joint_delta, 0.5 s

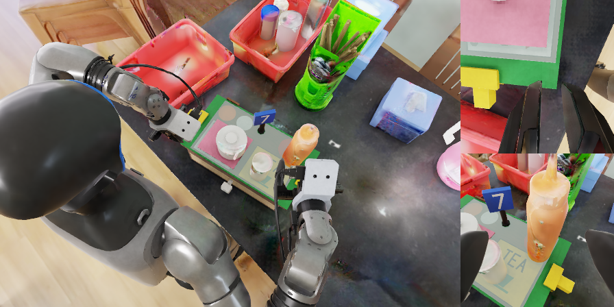R joints 35 -56 -65 -41 73 47 26, 221 -249 261, 84 36 -41, 39 -92 -1, 78. L joints -90 54 -80 -32 -67 64 -13, 205 33 141, 6 -31 -95, -99 8 -9, 15. Camera -4 -202 809, 31 15 -94, 43 -90 -1

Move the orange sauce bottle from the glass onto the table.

R479473520508535522427501 L500500500500500500500499
